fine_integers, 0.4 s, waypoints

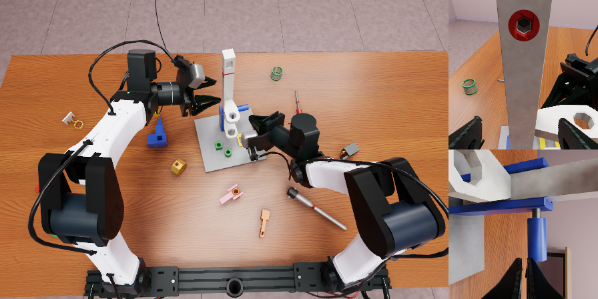R 427 -62 117, 71 62 -32, 37 4 93, 6. L 450 49 226, 21 -95 -25, -98 -21 -1, 54. Camera 58 35 795, 37 -1 -93, -2 -100 1
42739,-6211,11736,11688,19683,15672,552,44964,4905,22628,15700,-12676,12201,5448

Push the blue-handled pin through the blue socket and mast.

41956,-9691,13997,15740,21046,18419,0,44952,4899,22637,15752,-12631,12169,5478
